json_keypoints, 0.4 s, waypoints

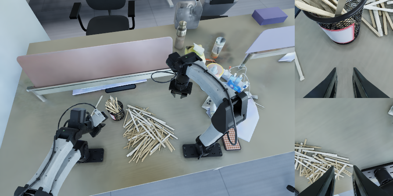R 238 -190 193, 0 0 -100, -31 -95 0, 30. L 163 226 56, 50 -40 -77, -76 -64 -15, 27. Camera -200 -24 896, 52 -1 -85, -4 -100 -1
{"right": {"points": [237.9, -190.2, 312.5, 245.5, -166.6, 192.5, 230.1, -213.9, 192.5]}, "left": {"points": [103.4, 274.1, 148.0, 145.2, 210.5, 52.3, 180.9, 240.6, 59.5]}}

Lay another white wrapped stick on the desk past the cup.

{"right": {"points": [237.9, -190.2, 312.5, 245.7, -166.5, 192.5, 230.2, -213.9, 192.5]}, "left": {"points": [77.0, 191.0, 173.7, 96.2, 136.9, 65.6, 140.6, 149.9, 77.6]}}
